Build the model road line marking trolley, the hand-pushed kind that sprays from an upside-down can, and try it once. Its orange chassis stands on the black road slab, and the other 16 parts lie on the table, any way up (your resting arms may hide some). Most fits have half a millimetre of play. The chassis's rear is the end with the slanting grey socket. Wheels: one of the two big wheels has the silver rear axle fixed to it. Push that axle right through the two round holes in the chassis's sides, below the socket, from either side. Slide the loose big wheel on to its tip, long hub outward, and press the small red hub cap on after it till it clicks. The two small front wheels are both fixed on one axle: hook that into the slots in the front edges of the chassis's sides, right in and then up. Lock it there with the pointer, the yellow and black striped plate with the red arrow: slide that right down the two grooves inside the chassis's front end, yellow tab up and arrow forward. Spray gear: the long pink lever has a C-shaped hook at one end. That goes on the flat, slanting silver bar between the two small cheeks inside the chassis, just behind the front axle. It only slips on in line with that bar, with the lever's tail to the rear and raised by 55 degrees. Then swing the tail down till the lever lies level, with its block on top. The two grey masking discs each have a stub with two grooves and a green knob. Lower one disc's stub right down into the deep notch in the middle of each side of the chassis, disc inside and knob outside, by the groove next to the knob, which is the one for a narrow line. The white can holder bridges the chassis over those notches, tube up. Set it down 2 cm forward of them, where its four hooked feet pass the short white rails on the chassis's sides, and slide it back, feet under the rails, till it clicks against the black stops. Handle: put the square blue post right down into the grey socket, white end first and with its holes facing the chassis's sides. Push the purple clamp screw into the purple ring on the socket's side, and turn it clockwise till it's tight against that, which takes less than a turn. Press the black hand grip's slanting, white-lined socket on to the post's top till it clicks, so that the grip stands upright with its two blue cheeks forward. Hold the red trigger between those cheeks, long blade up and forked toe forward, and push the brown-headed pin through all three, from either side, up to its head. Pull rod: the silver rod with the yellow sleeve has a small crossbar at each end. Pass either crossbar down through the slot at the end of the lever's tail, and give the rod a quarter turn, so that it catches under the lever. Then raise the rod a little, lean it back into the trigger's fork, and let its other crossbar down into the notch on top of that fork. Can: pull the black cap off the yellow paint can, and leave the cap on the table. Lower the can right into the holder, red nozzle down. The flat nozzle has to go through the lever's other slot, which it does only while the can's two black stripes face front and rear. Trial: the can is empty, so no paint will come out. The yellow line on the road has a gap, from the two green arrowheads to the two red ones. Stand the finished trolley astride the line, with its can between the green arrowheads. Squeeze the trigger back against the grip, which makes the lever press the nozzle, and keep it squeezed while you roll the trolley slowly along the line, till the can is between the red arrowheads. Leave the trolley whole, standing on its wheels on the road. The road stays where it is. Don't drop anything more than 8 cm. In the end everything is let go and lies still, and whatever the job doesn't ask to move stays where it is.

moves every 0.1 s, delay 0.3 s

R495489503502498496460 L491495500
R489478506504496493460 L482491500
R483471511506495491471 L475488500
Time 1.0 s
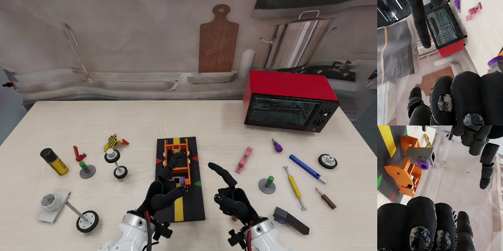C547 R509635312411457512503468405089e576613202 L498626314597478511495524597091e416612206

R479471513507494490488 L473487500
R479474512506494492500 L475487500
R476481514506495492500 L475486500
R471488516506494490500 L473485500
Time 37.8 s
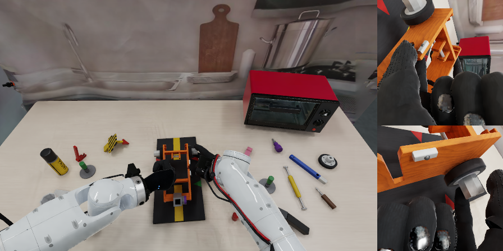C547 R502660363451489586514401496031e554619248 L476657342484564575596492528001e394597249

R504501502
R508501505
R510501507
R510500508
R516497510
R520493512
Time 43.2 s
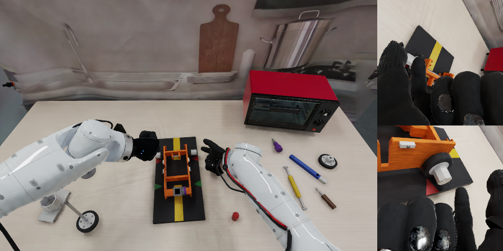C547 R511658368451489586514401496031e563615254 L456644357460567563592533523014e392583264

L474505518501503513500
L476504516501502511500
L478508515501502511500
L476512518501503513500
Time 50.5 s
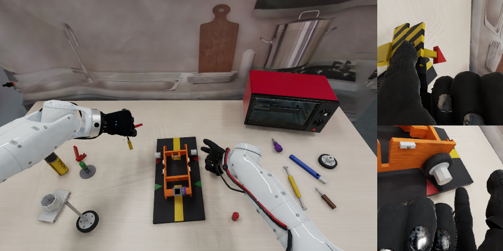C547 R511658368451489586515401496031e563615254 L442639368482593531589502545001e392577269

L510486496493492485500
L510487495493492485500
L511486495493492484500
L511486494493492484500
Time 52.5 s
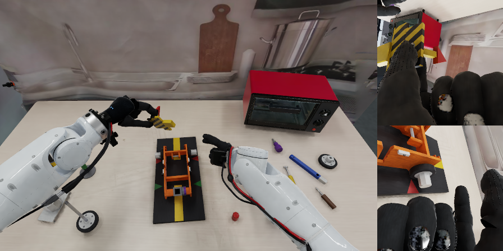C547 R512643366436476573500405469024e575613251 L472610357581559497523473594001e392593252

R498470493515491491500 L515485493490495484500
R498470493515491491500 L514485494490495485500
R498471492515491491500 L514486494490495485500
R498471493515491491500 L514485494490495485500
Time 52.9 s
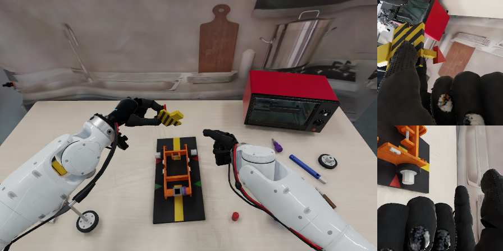C547 R512630363423471557492416447024e585608250 L479603355593536498508485599001e395598249

R498471493515490491500 L514485494490495484500
R499470493515491491500 L514484494491495484500
R499471493515491491500 L514484494490495485500
R498471493515491491500 L508490497494497491500
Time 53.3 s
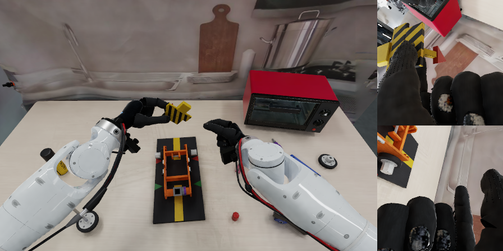C547 R512620361414471543489429430024e591604250 L485598352599517500500499600001e399602246

R499471493514491491500 L502496499
R499471493514491491500 L497500501
R499471494515491491500e509489501 L498500501
R498471493515491491500e508489502 L498500501
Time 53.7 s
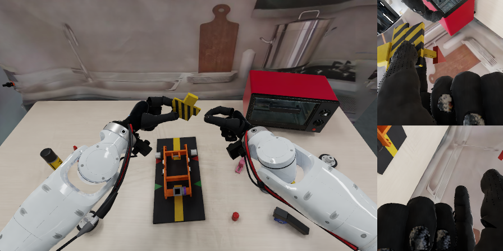C547 R512608358406476525490447415024e597598251 L490593350600500504496510599001e404606244

R499470494515492492500
R500481497509495495500
R499486496507496495500
R498486495508495494500
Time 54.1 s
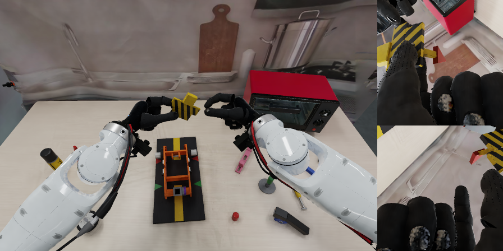C547 R511595356401486507497471404024e602593252 L489593351600500505495510599001e404606244

R498483496508495495500
R498489497506496496500
R496492497504497497500
R495495497503498498500
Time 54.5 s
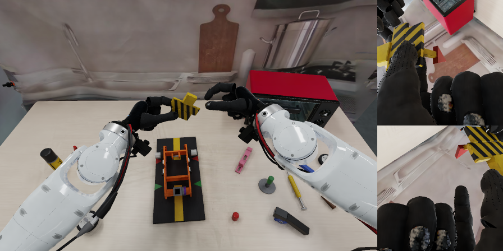C547 R511589355400492501500480402024e603590253 L489593351600500505495510599001e404606244

R494495497503498498500
R494495497503498498500
R494494497503497498500
R494495497503497498500
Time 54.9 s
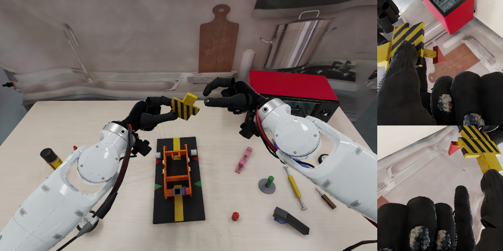C547 R510586354400496498503486401024e604588254 L489593351600500505495510599001e404606244

R495496499
R497499499
hold
hold
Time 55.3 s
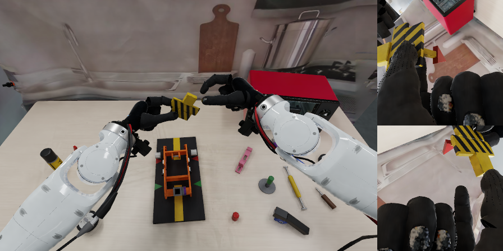C547 R508584353400499495505491401024e604588255 L489593351600500505495510599001e404606244

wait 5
R493500499
R487500498
R485498497501501500500
R491498498
R492498498
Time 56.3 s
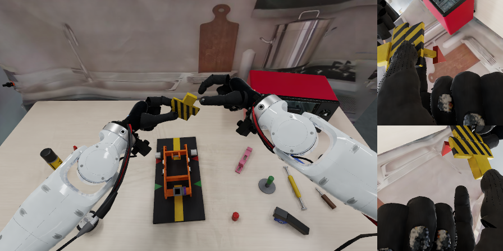C547 R505584353400500494506490401024e603588256 L489593351600500505495510599001e404606244

R493499500
R493499500
R493499500
R493499500
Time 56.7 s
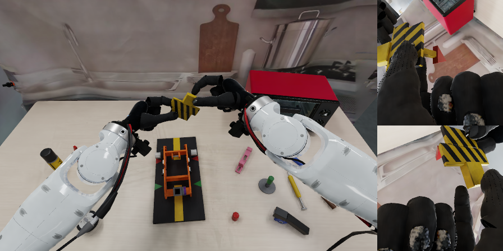C547 R502584352400500495505491401024e601589257 L489593351600500505495510599001e404606244

R493499500
R496499500
R498499500500500500477
R500499501500500500477
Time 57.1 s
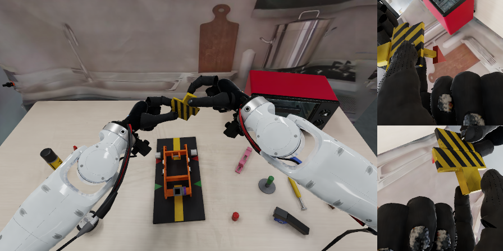C547 R499584352400500495505491401024e600590259 L489593351600500505495510599001e404606244

R500498500500500500495
R500499500500500500495
hold
hold
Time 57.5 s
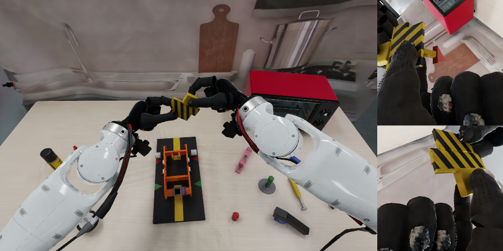C547 R498584352400500495505491401008e599591259 L489593351600500505495510599001e404606244

hold
hold
hold
L500500500500500500517
L500500500500500500517
L500500500500500500510
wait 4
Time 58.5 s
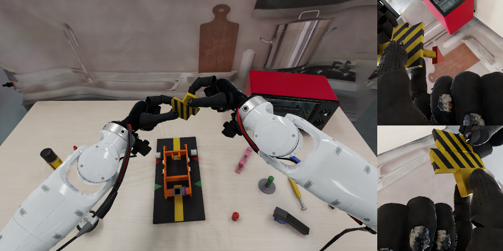C547 R498584352400500495505491401008e599591259 L489593351600500505495510599014e404606243

L496500500
L491500500
L488499500
L489499499
R510494502501500498496 L494499499
R521488503501499496496
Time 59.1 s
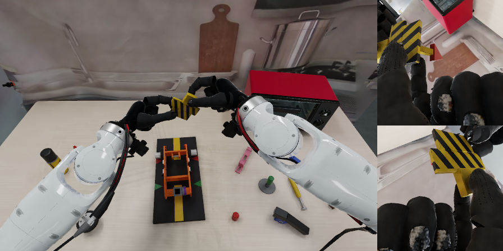C547 R498584352400500495505491401008e600590259 L487594351600500505495510599014e403606243

R522480514503500494496
R517477523503500493496
R510485517502500495496
R494501515502500496496
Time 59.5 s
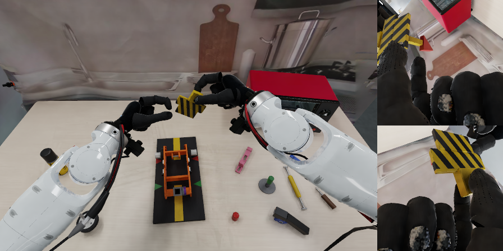C547 R504580354400505494506492401008e602587259 L484594351600500505495510599014e402605242

R479516516502499494496
R475520517501499494496
R481526512501499494496 L495497500
R485532508501499493496 L491493501498500500500
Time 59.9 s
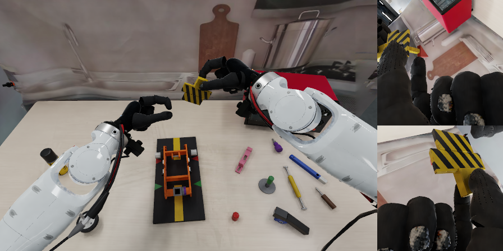C547 R504578360401512494505494400008e600585263 L485593351600500505495510599014e401605242

R486536506501500493496 L488492502497500500500
R491522504501500496496 L493494502
R491523502501499497496 L498486507497500500540
R490530503502500495496 L501477511494500499540
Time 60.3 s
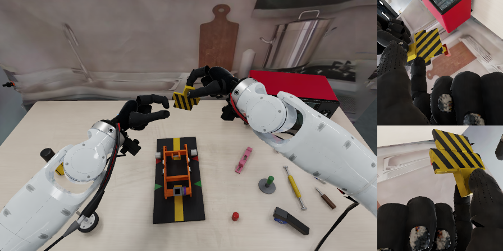C547 R496589365403522493506496400008e594587269 L482592351600500504496512599014e400604242

R488539501501500494496 L501469514494500499521
R492526500500499496496 L501479508497500500507
R493525500500499496496 L502488517496500499500
R492531501502500494496e488510501 L505496528492500499500
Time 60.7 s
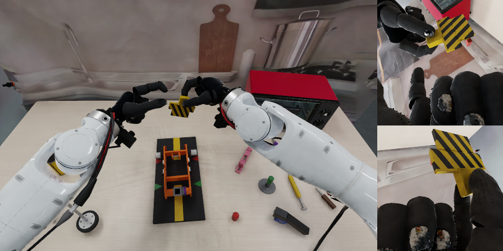C547 R492601366404529494506499400008e590590271 L481585354600500504496521598055e400603247

R489538500501499493496e486512501 L505496535492499499500
R493526499500499497496 L503497522495500499500
R494524501501500497496 L503511515495500499500
R492532501501500494496 L503525516492500500500
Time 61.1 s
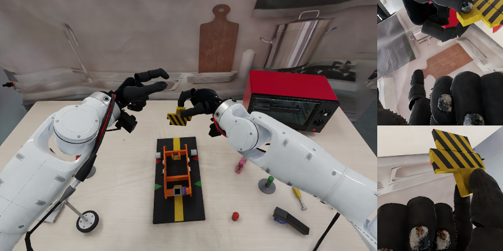C547 R489612366407536493508500400008e586592272 L482582363600499504496529596057e403601254

R489539499501499493496 L504530518490500499500
R493525499501500496496 L502518512494500499500
R494526500500500496496 L502522507494500500500
R493532501501499495496 L502529506492500500500
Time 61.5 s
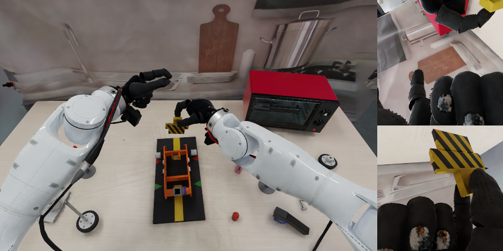C547 R486621367409541493508502400008e582595272 L483588369600498504497537593057e406601259

R491539500501499494496 L503536506491500499500
R495525500501500496496 L502522504494500499500
R497521499500500497496 L502523502494500499500
R499522501 L501531503492500499500
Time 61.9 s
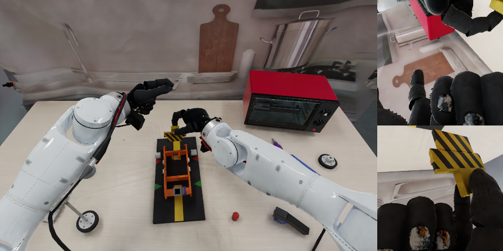C547 R483632367412547494509503400008e578597273 L483598372600498504497546589057e409601261

R498527499500499498496 L502538502490500499500
R499518499 L502538502490500499500
R500508499 L502534502491500499500
L501529502493500500500
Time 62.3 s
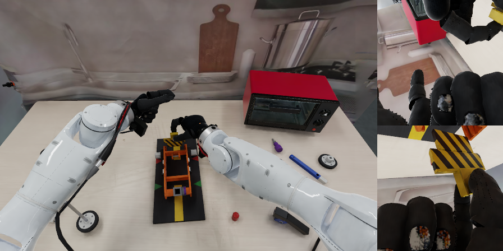C547 R482641367413549494509504400008e574598274 L483609373600497505498555584057e412602262

L501521502495501500500
L502512501497501500500
L502510501497500500500
L502510501497500499500
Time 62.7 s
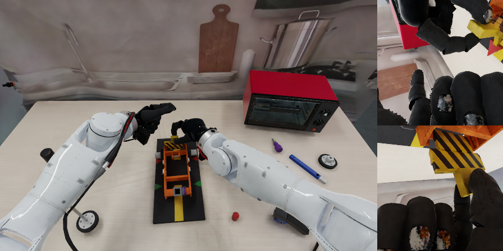C547 R482644367414550493509503400008e572599274 L483622374600496505499565576057e414603263

L502511501497500500500
L502509501498500500500
L502507501498500500500
L502508500498500500500
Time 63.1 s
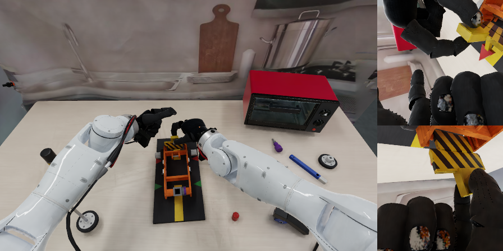C547 R482644367414550493510503401008e572599274 L483626374600496505499567574057e416603263

L502507501498500500500
L502508501498500500500
L502504501
L502502500
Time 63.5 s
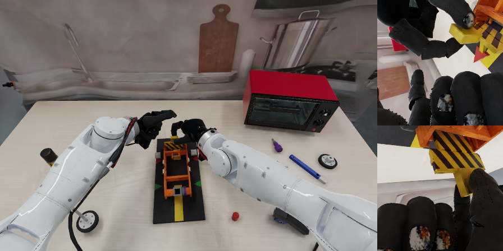C547 R482644367414551493510503401008e572599274 L483629374600496505499569572057e416603264

L502500500
L502500500
L502500500
L502500500
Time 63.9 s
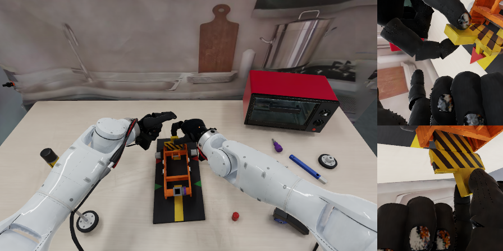C547 R482644367414551493510503401008e572599274 L483631375600496506499570571057e417603264

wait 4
R499500501498500499496
R499500501496500499496
R499501502
R500504502
